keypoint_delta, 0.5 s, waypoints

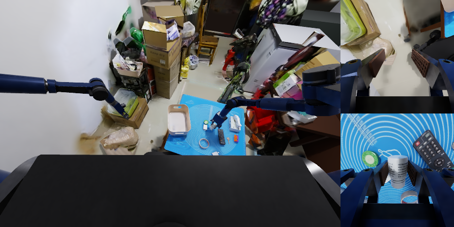R 401 885 440, 0 100 1, 61 1 -79, 35. L -336 703 427, 9 100 3, 79 -5 -61, 54. Base. Camera 947, 1 84 54, 100 -1 0

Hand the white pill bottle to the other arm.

R391448517448485499429499501 L500500500503500497496500503 B500500500
